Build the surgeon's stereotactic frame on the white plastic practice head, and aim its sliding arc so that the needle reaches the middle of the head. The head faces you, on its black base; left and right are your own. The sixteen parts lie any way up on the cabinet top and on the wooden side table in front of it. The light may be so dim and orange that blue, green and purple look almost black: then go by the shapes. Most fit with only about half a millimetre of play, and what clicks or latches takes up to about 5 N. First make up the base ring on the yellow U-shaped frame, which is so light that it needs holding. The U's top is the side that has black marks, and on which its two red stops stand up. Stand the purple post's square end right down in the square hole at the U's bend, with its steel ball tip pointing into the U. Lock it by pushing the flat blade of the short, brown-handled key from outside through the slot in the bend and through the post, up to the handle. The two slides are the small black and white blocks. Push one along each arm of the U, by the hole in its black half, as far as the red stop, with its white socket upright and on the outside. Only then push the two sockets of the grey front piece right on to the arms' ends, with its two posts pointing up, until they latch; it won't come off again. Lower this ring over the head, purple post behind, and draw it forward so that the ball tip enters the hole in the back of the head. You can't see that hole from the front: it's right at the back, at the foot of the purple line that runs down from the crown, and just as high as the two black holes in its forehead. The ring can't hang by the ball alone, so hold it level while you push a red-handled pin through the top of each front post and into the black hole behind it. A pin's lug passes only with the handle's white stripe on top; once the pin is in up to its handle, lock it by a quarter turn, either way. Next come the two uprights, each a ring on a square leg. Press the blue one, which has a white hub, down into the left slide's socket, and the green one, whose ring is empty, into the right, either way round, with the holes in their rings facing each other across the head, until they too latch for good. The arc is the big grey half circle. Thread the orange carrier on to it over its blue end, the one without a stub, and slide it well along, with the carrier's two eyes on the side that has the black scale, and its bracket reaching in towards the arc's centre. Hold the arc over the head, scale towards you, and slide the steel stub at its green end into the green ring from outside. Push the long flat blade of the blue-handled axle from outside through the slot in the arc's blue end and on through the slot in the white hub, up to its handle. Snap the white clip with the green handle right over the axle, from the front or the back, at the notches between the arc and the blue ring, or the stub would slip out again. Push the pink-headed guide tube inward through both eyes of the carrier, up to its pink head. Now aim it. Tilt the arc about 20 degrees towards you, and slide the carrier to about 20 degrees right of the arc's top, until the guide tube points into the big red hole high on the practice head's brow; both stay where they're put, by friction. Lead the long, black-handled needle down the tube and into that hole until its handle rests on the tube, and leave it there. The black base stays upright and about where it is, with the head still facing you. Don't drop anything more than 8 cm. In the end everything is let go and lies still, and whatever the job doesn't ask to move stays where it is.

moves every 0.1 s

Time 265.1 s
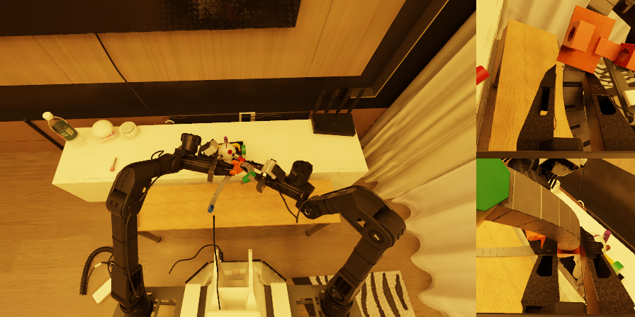C564 R508678330415508552551490585017 L501693330598512483489458410021

L501497499
L501497499
L501497499
L501498499
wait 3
L500499500500501500509
L500499500500501500509
L500500501500500500505
L500502500
L499503500
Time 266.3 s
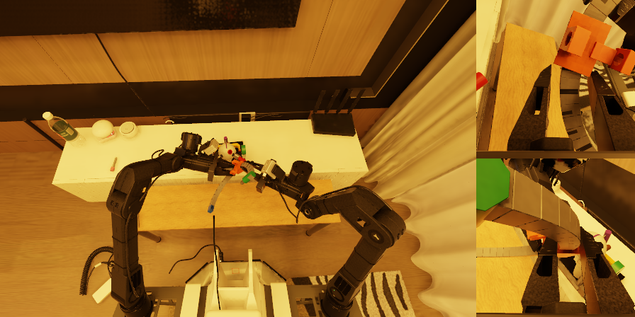C564 R508678330415508552551490585017 L502692330598511482488459410029

L499502500
L493502501
L486501502499499501500
L477499504498498502500
L471498505
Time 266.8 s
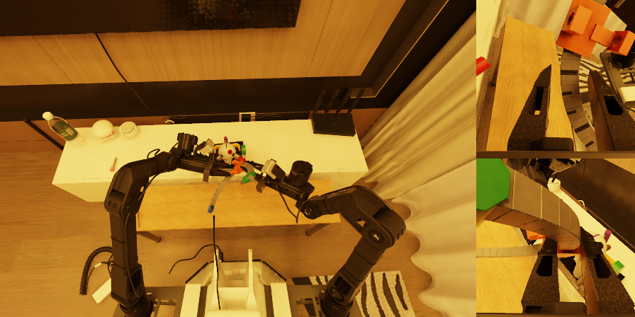C564 R508678330415508552551490585017 L496693330598512482489456411029

R506504509496500502490 L477484508503496504500
R513508518492501504490 L485472512506493506500
R523511529489503504490 L501461511508490502500
R527512532486503504490 L513462510507487499500
R523510527489503502490 L515474504506491498500
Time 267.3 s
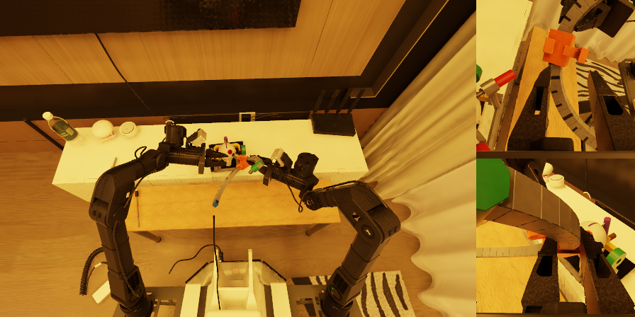C564 R514681338414510550551510586017 L494681336598518499506464407029

R525506525489504502490 L510481502504490496500
R529504524485503504490 L508483504502487494500
R523502519491503502490 L504488500502491495500
R524500518491504503490 L500489497502492493500
R527499517485503505490 L497491499501488491500
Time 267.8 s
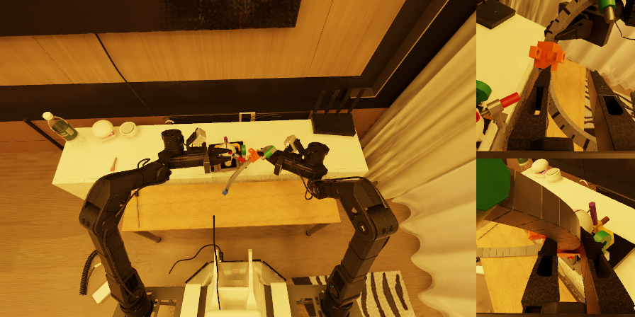C564 R524683346414515549551532580017 L497675338598509518520464409029

R532497518484505505490 L495492495501487489500
R531493516484506505490 L494493491501488488500
R528491511484505505490 L503497494501491491500
R526487509485505505490 L513499497501494494500
R523486506485505506490 L511499498501498497500
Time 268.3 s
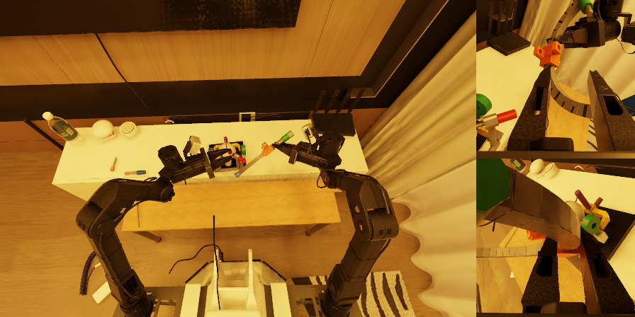C564 R536681352415522549551561561017 L498672337594493535530462412029

R520486504485506506490 L505503498
R516488501485506506490
R514489499486505506490
R511491497486505506490
R509493496485506506490
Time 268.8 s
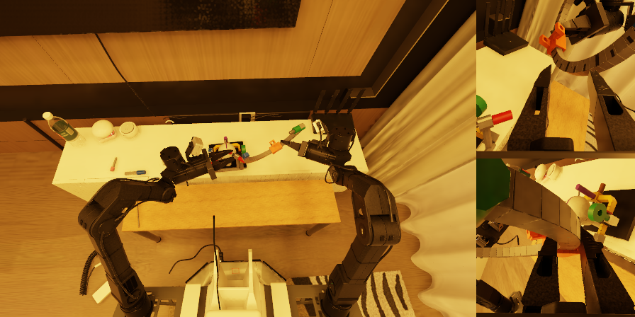C564 R542678351417526549547581535017 L499672336594493534529462412029

R505497495485506507490
R503500494485506507490
R501506493485506507490
R499511492484506507490
R495518490484505507490
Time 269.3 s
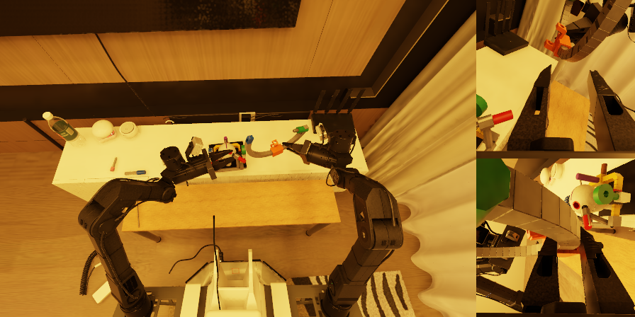C564 R543681349419530550537593506017 L499672336594493534529462412029

R492520489485505507490
R488525486484505507490
R486530485484505506490
R490522489490502504490
R490521488492502503490
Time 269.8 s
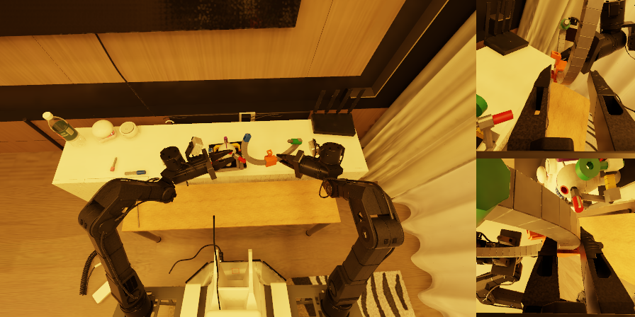C564 R539692343420534550528594481017 L499672336594493534529462412029

R490522488491503503490
R489521486492502504490
R491519488493502503490
R494513492495501501490
R495510493496501501490
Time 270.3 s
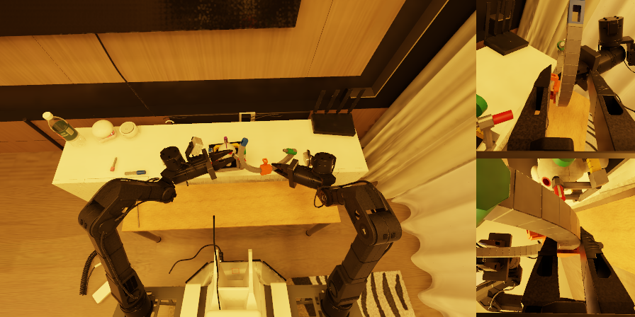C564 R535700338420536549523592469017 L499672336594493534529462412029

R496507494497501501490
R496508494497501501490
R496508494497501501490
R496507495
R497507495498500501490
